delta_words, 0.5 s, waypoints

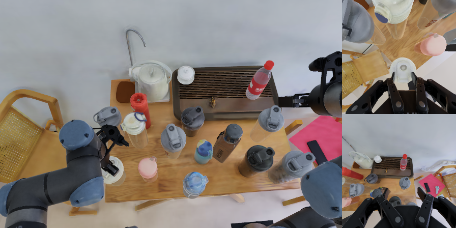R 354 579 336, -2 87 49, 100 -1 7, 88. L -227 834 213, 0 100 0, 80 0 -60, 55. Camera 997, 0 89 45, 100 0 0

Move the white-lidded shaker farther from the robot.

L down 11 tipaway 0 close 40
